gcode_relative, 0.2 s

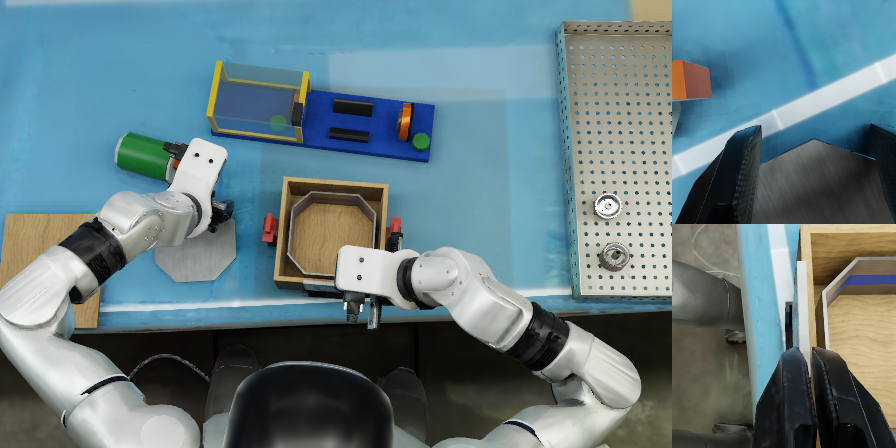R 214 -11 94, -1 69 -72, 100 2 0, 4. L 329 180 14, 40 -12 -91, -29 -96 0, 48. Camera 81 -17 955, 24 2 -97, 10 -99 0

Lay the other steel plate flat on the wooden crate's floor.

T1 G91 G1 X0.0 Y0.1 Z-4.1 A0.0 B0.0 C0.0 S0.0
T2 G91 G1 X0.7 Y-0.3 Z-2.3 A-0.1 B-0.2 C0.1 S47.0
